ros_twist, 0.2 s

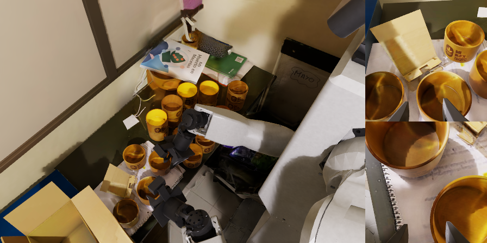R 441 89 100, 12 53 -84, 97 -24 -1, 30. L 387 228 179, 87 -6 -50, -7 -100 0, 27. Camera 134 404 974, 36 -46 -82, -79 -62 0

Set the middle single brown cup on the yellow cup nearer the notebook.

right_twist: {linear: {x: -0.061, y: -0.234, z: 0.080}, angular: {x: -0.10, y: -0.02, z: -0.08}}
right_gripper: {position: 0.034}
left_twist: {linear: {x: 0.000, y: 0.000, z: 0.000}, angular: {x: 0.00, y: 0.00, z: 0.00}}
left_gripper: {position: 0.028}
